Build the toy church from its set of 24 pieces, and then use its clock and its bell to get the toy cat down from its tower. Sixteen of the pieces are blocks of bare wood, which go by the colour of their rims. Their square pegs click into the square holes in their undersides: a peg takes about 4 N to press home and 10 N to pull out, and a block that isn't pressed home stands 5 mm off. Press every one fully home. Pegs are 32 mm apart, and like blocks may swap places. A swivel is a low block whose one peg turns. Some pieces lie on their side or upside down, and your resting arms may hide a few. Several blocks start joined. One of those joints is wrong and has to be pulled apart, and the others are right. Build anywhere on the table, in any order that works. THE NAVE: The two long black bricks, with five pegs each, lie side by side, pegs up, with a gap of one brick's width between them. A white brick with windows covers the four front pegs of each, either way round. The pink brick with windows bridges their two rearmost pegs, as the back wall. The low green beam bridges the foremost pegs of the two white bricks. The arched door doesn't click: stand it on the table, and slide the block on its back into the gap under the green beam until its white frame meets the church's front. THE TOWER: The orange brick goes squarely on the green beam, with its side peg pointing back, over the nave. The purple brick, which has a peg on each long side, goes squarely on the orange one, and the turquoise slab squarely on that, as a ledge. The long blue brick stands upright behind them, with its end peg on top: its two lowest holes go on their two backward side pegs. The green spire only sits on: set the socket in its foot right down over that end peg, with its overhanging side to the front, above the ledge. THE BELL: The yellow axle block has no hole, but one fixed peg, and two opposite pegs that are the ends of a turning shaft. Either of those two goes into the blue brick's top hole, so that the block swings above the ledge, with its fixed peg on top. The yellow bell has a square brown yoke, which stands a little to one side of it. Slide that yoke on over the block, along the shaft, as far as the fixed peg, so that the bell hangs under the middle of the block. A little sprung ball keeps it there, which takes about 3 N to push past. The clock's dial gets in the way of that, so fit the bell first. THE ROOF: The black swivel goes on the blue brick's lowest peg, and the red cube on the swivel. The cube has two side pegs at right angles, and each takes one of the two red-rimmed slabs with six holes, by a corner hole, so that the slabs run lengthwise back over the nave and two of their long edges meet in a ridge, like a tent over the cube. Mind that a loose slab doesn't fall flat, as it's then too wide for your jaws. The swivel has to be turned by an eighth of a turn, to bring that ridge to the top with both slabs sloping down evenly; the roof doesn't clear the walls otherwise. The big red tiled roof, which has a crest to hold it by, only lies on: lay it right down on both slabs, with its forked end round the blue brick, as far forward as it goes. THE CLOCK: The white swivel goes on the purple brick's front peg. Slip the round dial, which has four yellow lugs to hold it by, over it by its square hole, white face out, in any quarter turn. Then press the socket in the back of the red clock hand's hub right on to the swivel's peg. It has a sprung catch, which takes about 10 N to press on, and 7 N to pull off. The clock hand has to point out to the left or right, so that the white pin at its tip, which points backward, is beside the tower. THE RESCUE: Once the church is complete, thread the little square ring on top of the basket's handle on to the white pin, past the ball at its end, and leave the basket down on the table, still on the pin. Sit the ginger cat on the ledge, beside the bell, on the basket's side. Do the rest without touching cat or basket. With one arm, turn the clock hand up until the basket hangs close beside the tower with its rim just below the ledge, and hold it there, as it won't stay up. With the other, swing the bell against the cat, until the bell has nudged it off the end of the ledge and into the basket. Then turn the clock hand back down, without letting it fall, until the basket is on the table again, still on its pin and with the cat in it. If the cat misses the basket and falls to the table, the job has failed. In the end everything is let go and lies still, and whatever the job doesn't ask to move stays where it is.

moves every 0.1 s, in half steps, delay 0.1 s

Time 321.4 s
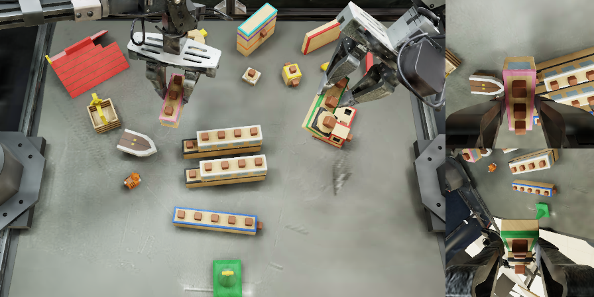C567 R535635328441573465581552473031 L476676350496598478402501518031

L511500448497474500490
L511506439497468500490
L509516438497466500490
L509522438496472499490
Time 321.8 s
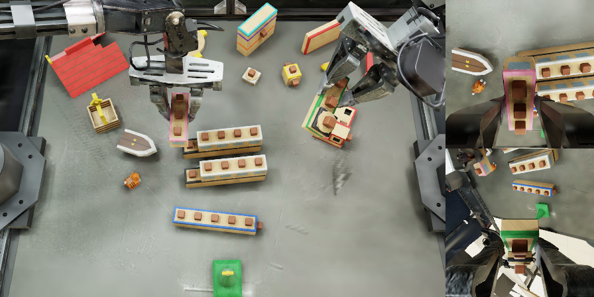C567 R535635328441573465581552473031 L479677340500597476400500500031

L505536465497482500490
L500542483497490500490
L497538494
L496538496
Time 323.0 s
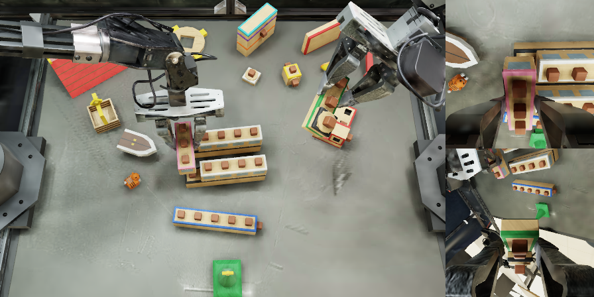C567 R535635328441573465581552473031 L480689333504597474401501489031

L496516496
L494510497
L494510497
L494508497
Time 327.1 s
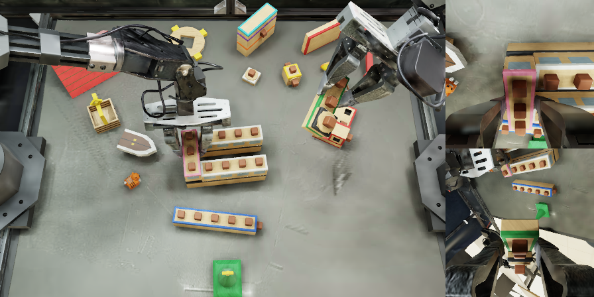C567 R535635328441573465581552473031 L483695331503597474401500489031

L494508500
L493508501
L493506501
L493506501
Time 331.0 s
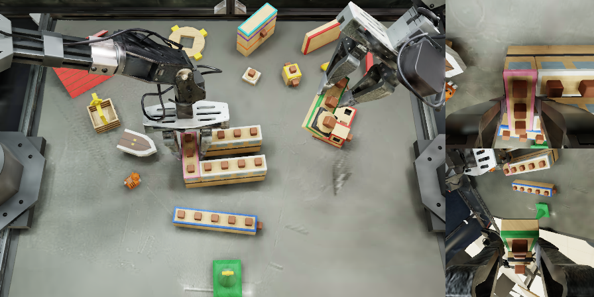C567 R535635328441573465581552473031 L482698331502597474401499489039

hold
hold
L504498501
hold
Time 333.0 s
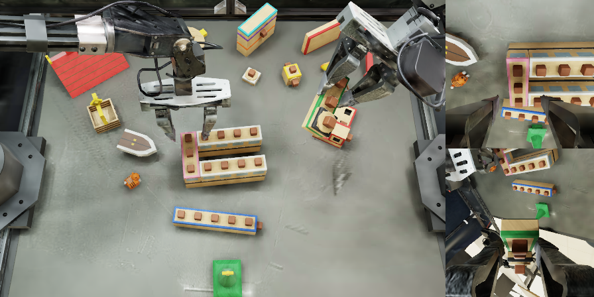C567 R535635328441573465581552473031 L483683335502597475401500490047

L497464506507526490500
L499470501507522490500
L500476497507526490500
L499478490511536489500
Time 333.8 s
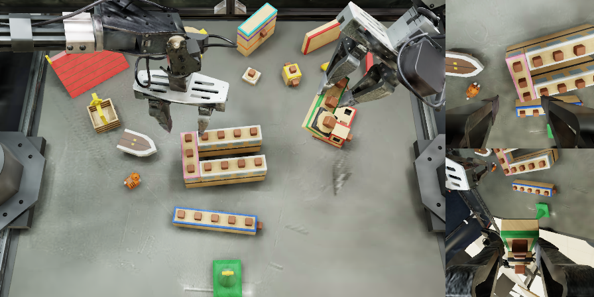C567 R535635328441573465581552473031 L481678336502598482402505517047

L494486489507528493500
L492488489509530494500
L493488490509530492500
L492488489507530493500
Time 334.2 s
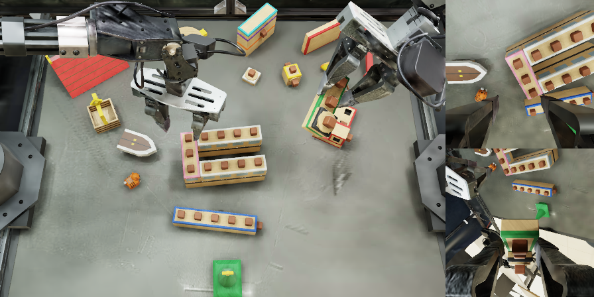C567 R535635328441573465581552473031 L479677334502599486406506534047

L493488490507532493500
L493488490509532494500
L497490491506522494500
L497488491506522494500
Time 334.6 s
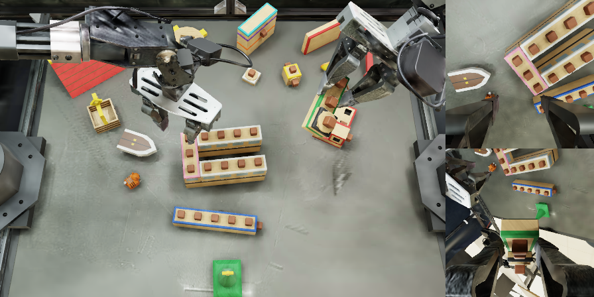C567 R535635328441573465581552473031 L478676333502599489413507549047

L494488491509526494500
L494488491509530494500
L494488491509532494500
L494488491509532494500
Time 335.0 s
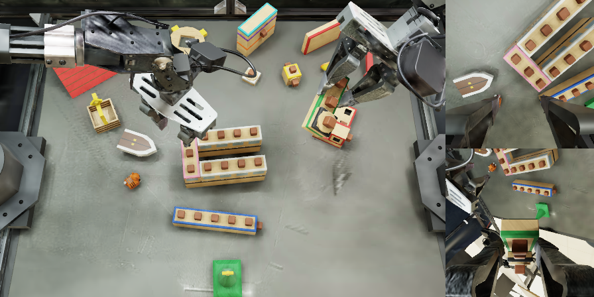C567 R535635328441573465581552473031 L477676333502600493421505562047

L494488491509532494500
L499490493506520494500
L500492494503510494500
L500492497501506496500
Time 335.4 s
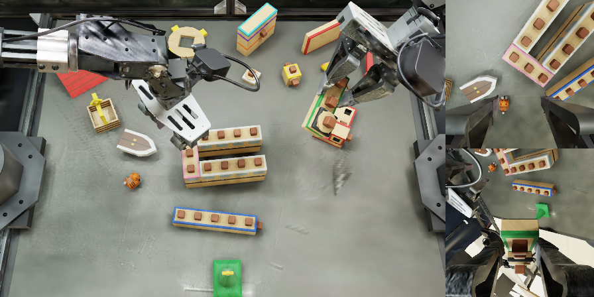C567 R535635328441573465581552473031 L476675332502600497431504572047

L500492497500504497500
L501494496
L501494496
L501494496
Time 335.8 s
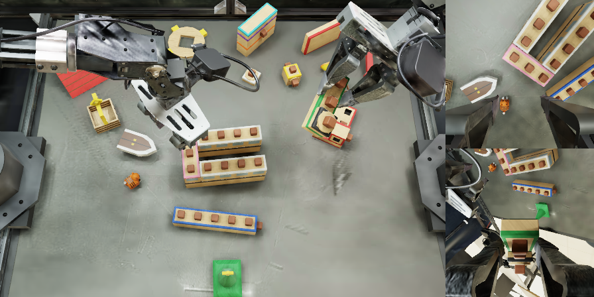C567 R535635328441573465581552473031 L476675332502600497431504573047

L501494496
hold
hold
hold
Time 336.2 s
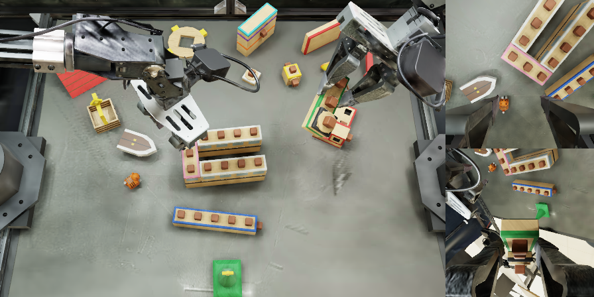C567 R535635328441573465581552473031 L476674331503600497432504573047

hold
L497496497506516497500
L494494497509532497500
L490494493511540497500
L489494494513542499500
L490492496513542499500
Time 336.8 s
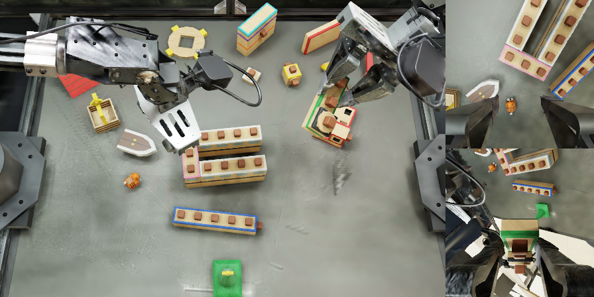C567 R535635328441573465581552473031 L476672331505600501448502585047

L489494497513542502500
L490492498513540499500
L489494497514540500500
L490494498514540500500
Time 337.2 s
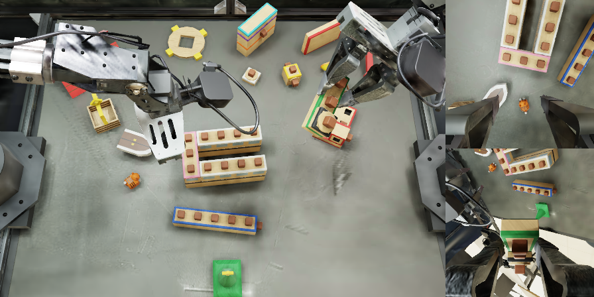C567 R535635328441573465581552473031 L474671330507600507472495596047

L490494496513542502500
L492492497513542502500
L490492498514540500500
L492494500516540502500
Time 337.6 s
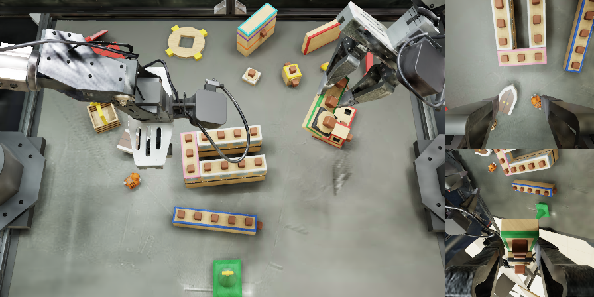C567 R535635328441573465581552473031 L473669329510599513499487599047

L493494499514540503500
R490506501499496496490 L493496499511530503500
R483516503497492491490 L494498500508522503500
R476520504496490487490 L497500500507518501500
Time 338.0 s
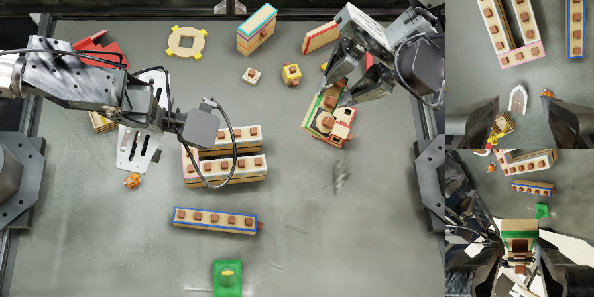C567 R535636329443574464582551473031 L472667328513598518522480596047

R474518505496490487490 L497500500507516501500
R474518505496488487490 L497500500507514501500
R484510501499490493490 L497502500504510501500
R484512501499490493490 L497502500504510501500
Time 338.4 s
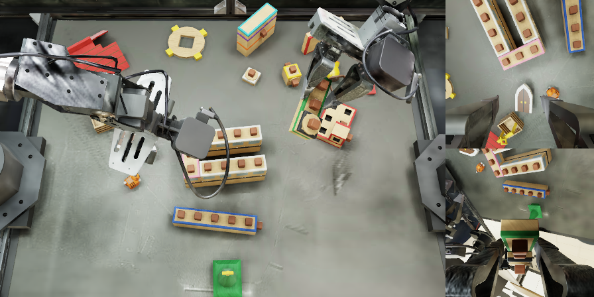C567 R531641330451577459587543477031 L472666328514597520531476592047

R482514501497488491490 L497502500506512503500
R480520503496488490490 L497502500506514503500
R480520503496488490490 L499500499506514503500
R479518501496488490490 L497500500506514503500
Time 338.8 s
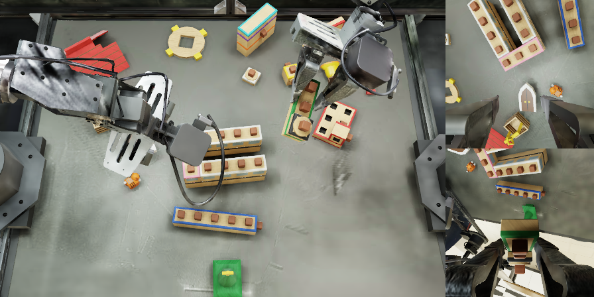C567 R528644331459579455591537481031 L471665328515596522539474588047

R483512500496490493490 L496502499504512501500
R486514497496488493490 L497502500504512501500
R483516500496488493490 L497502500506512503500
R484520498494488491490 L499502499506512503500
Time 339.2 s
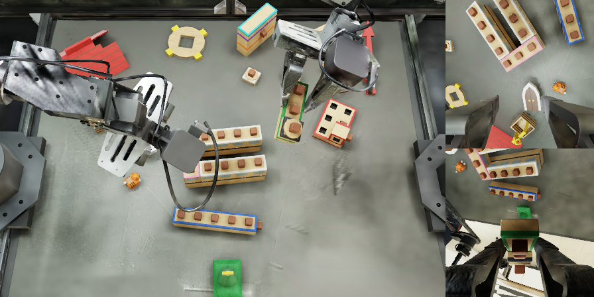C567 R525649332466580450594530484031 L471664328517596523546472584047

R483520500496488493490 L497502500506514503500
R482520498494488491490 L497502500506514503500
R484518496496488493490 L496502501506512503500
R486518497496488493490 L497502500506512503500
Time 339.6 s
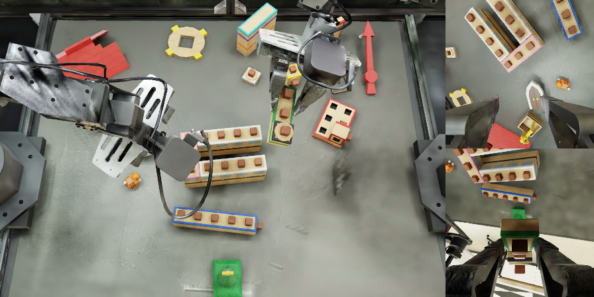C567 R522654332475580446597523489031 L471664327518595524554470579047

R486518497494486494490 L497502500506512503500
R489520497493486493490 L499502499506512503500
R489518497493488493490 L499504499506512503500
R487518498494488494490 L497502500506512503500
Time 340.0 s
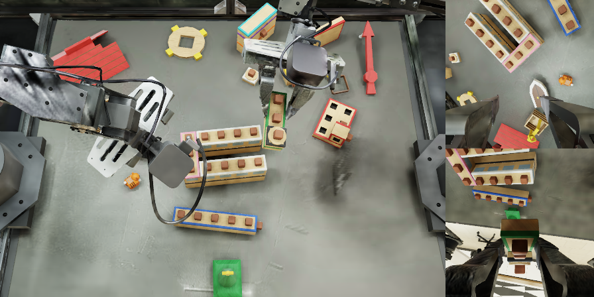C567 R519659333483579441598517494031 L471663327520595526560468573047

R487520498496488493490 L499502499506512503500
R492510497497492497490 L499504499504508501500
R493510496497490497490 L499504499504508501500
R493514496496488496490 L497504500506510503500
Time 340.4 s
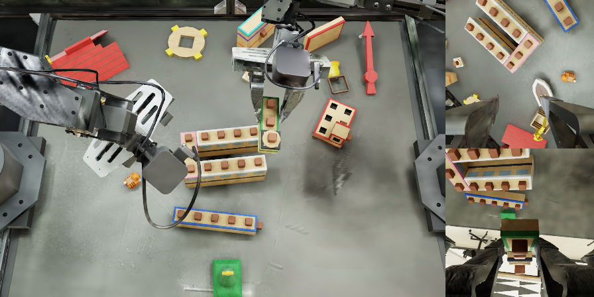C567 R517664333490578438599512498031 L470662327521594527565466567047

R492518497494488494490 L497502500506512503500
R493520496494488494490 L499502499506512503500
R492520497494488494490 L500502500506512503500
R493518496494488494490 L499502499507512504500
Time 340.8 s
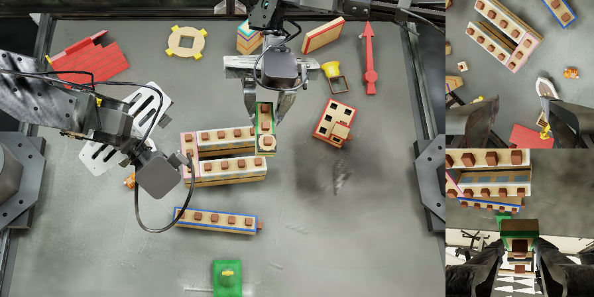C567 R516669334497576435600507503031 L470661327523593528571464561047

R494508494494490497490 L499504499506508503500
R496510493496490499490 L497504500506510503500
R496512493496490499490 L497504500506512503500
R496514496496492499490 L500502500507514504500
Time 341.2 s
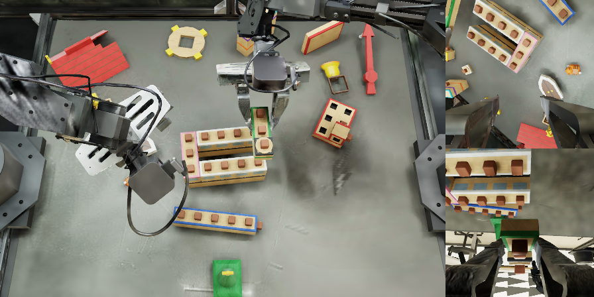C567 R515674334503574432600503507031 L470660326524592530575463554047

R497514494496492499490 L497504500507512504500
R496510496497492500490 L497502500506512503500
R497506497497492500490 L497504500506510503500
R497500494497494500490 L499506501503506503500
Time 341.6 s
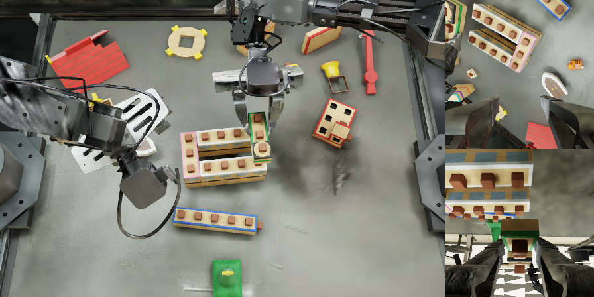C567 R514679334507572431600500510031 L470660326526591531580462546047

R499498496 L500506500504508504500
R499500496 L499504499506510503500
R499502496 L500502497506512503500
R500504494 L499502499506512503500
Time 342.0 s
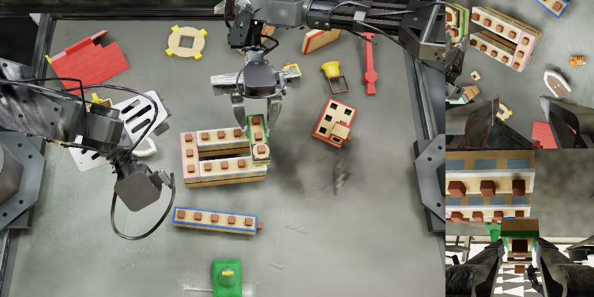C567 R514681334508571430599499511031 L470659326527591532583461540047

R501502496 L500504500507510504500
R504502496500496500490 L499504499506508503500
R504502493 L499506499504508504500
R506504494 L499504499507512504500
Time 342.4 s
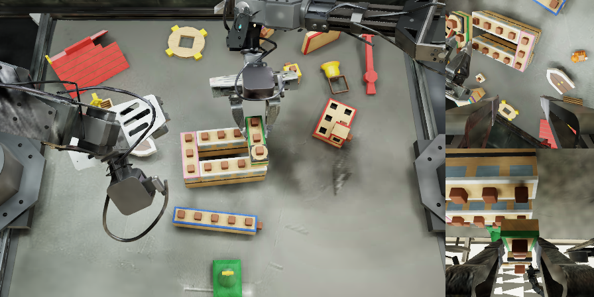C567 R514683334508571430599499511031 L470658326529590533586460533047

R506502497 L499504499508516506500
R504502496 L499500499510518504500
R506502497 L499500499510518504500
R507498499 L500504500507510504500
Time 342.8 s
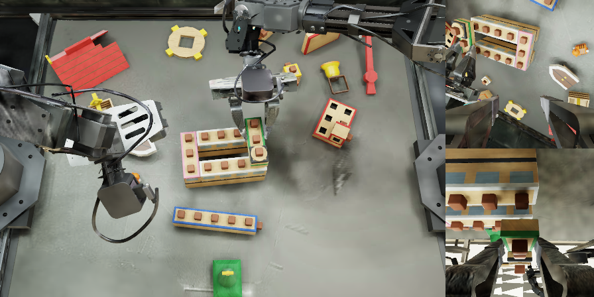C567 R514685334509571430599499511031 L470657325531589534589461522047

R506498497 L499504499507510504500
R507500499 L499504499510514504500
R504502499 L499502499510518504500
R506502500 L499502499510518504500
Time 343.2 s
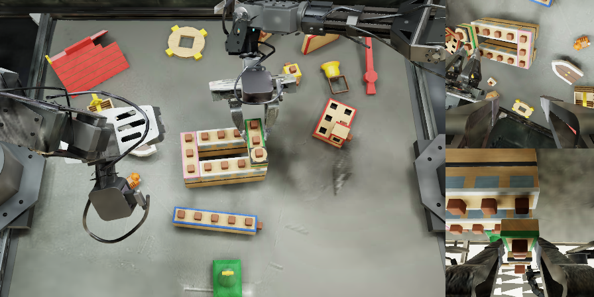C567 R514686334509571430599499512031 L470656325533588535591461512047

R507498501 L499502499507512504500
R506494500 L500506500504504504500
R506492497 L499508501
R506494500 L500510503
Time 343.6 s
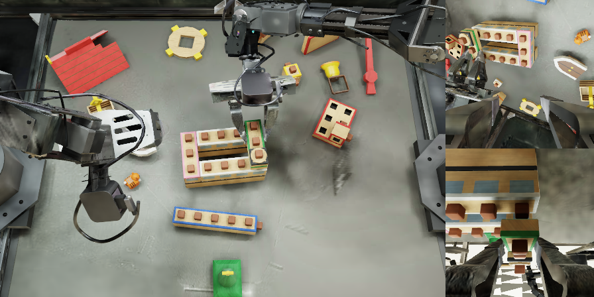C567 R514687335509571430599499512031 L469655324535587536592461504047

R504492499 L501510501
R504490499 L501510501
R504492499 L501510501
R506490500 L499506501
R503490500 L499504501
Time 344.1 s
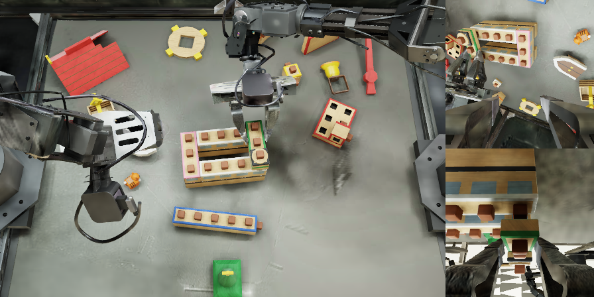C567 R514688334510571430599499512031 L470656325534587536592462504047

R500492500
R500494500
hold
hold
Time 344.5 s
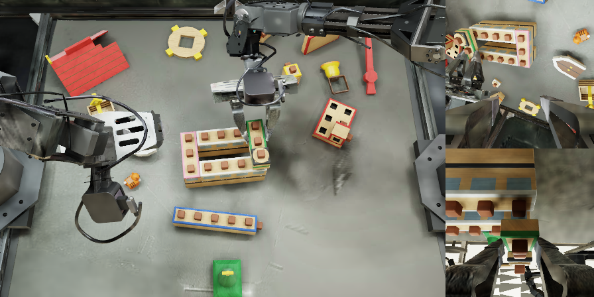C567 R514687334509571430599499513031 L470656325534587536593463504047

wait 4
R497502503
R497504506
R496504504
R496508510
R494510508
R496510510
R497510506
R496510504
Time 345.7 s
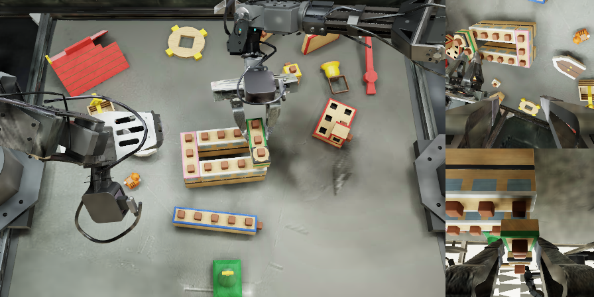C567 R514686335509571430599500513031 L469656325533587536593463504047

R494508503
R496512504
R499508504
R499504501
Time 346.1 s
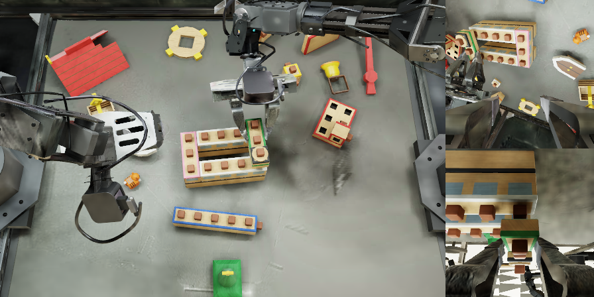C567 R514687335509571430599500513031 L469656325533587536593463504047

hold
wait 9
R500504500
R501508499
R500508500
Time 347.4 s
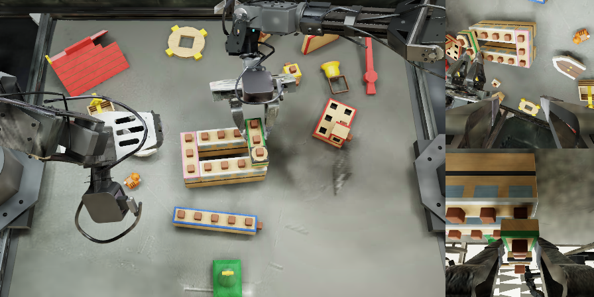C567 R514688336509571430599500513031 L469656325533587536593463504047

R500508500
R501514499
R501510499
R503512500
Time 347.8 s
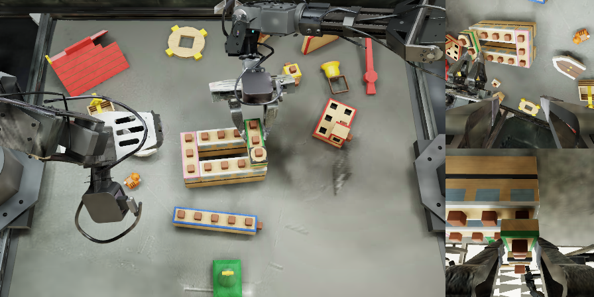C567 R513689336509571430599500513031 L469656325533587536593463504047

R504516499
R504514499
R504512501
R506512500
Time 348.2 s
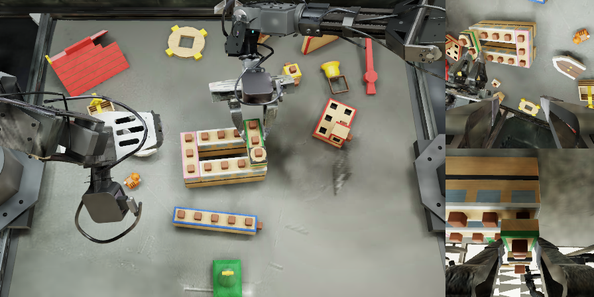C567 R513689336509571430599501513031 L469656325533587536593463504047

R506512500
R507514499
R506512500
R506512500
R503510500
R504510499
R504510499
R504512499
R506512500
R504512499
R504512501
R504512501
R504512499
R504510499
R504510499
R504512499
R504506499
R506500497
R509496497
R509490497
R507490496
R507492499
R506492497
R503492497
R503492497
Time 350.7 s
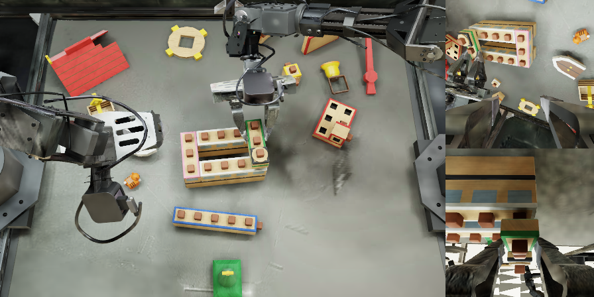C567 R514689336509571430599500513031 L469656325533587536593463504047

R501492499
R503490500
R503494500
R500492500
R499494501
R500496500
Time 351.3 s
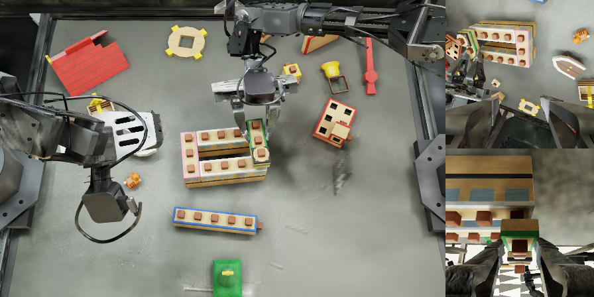C567 R515689336510571430599499513031 L469656325533587536593463504047

hold
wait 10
R496498501
R491500503
R491498503
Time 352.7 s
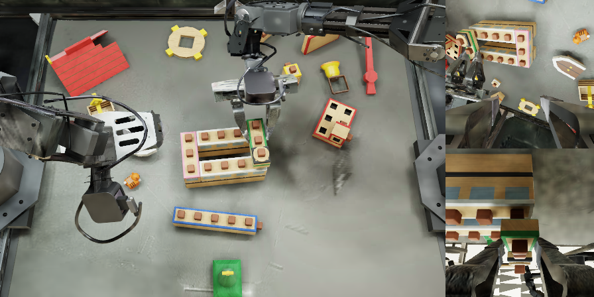C567 R515688336509571430599500513031 L469656325533587536593463504047

R493500504
R494502500
R496502501
R497506500
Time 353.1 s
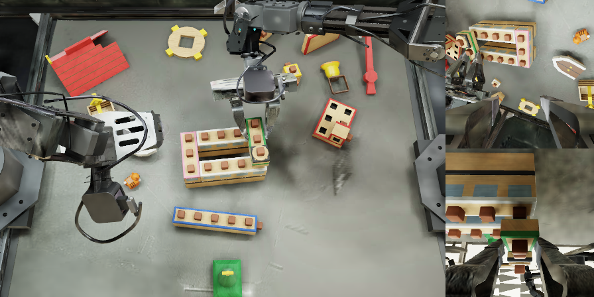C567 R514687336509571430599500513031 L469656325533587536593463504047

R497506500
R499506499
hold
hold
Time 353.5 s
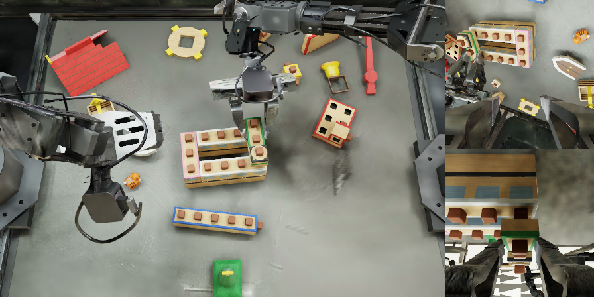C567 R514688336509571430599500513031 L469656325533587536593463504047

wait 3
R501504499
R501508499500500497490
R501510499
R501510499500498497490
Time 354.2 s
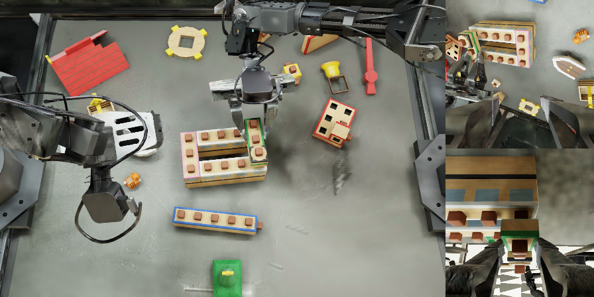C567 R514689336509571430599499512031 L469656325533587536593463504047

R501510499499498499490
R503512497497500497490
R504514499
R503514500
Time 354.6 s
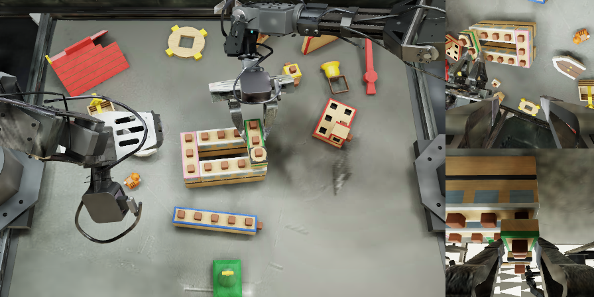C567 R514689336510570429599499513031 L469656325533587536593463504047

R504514499
R504514499
R504512499
R504514499
R504512499
R504514501
R504512499
R506512500
R504512501
R506512500
R506512500
R506512500
R506512500
R506512500
R507510501
R508510503
R510510504
R511512503
R513510504500498494490
R511510506
R511512506
R508508506
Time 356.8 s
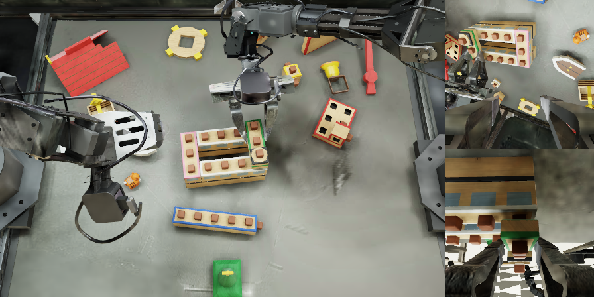C567 R514690336511569429599497513031 L469656325533587536593463504047

R506502503
R506500503
hold
R506500503
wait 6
R499504501501500501490
R500508503
R500510503
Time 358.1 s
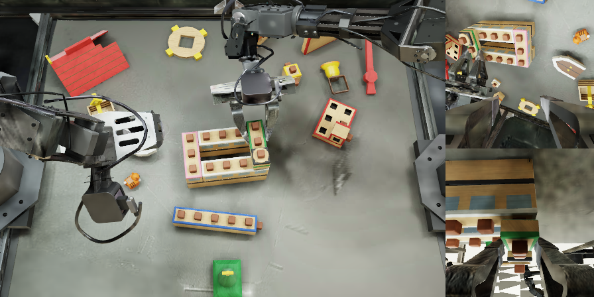C567 R515690336512569429599497513031 L469656325533587536593463504047

R499512504501502501490
R497514506
R499516504503500500490
R500518506
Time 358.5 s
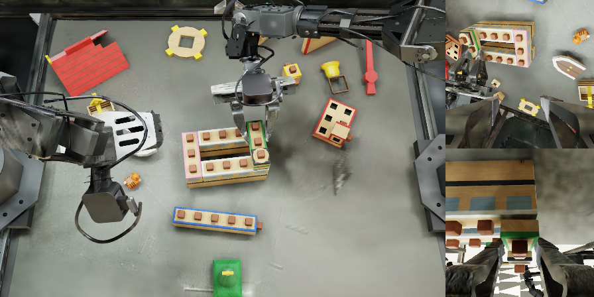C567 R515691336511570429599497513031 L469656325533587536593463504047

R499522507504502501490
R497522508
R498522510
R497522508
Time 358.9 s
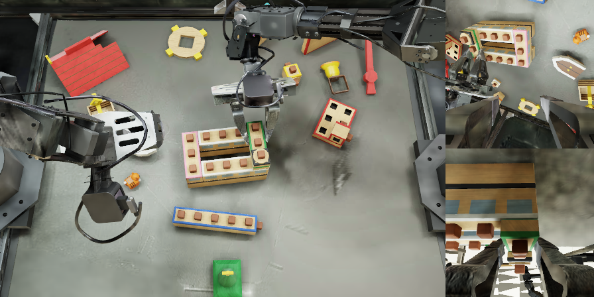C567 R515692336511570430599499514031 L469656325533587536593463504047

R499526507
R498528510504502501490
R498532510
R497534511
R497532511
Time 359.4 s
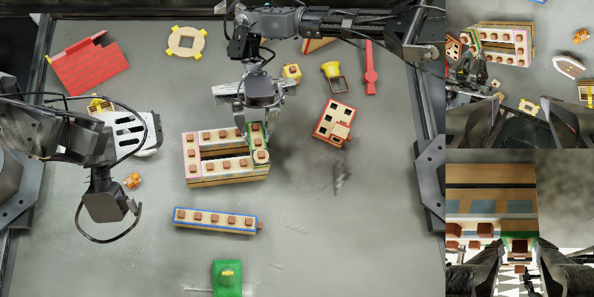C567 R515692336510571430599500514031 L469656325533587536593463504047

R497530511
R497530511
R497532511
R497530511
R497530511
R497532508
R497532511
R497530511
R497530511
R497530511
R498530510
R497530511
R497530511
R497532511
R496532510
R497530511
R497532511
R497532511
R497532511 L521510482506506511500
R497532511 L541522465511512523500
R497532511 L540516467510512519500
R498530510 L544516462510512519500
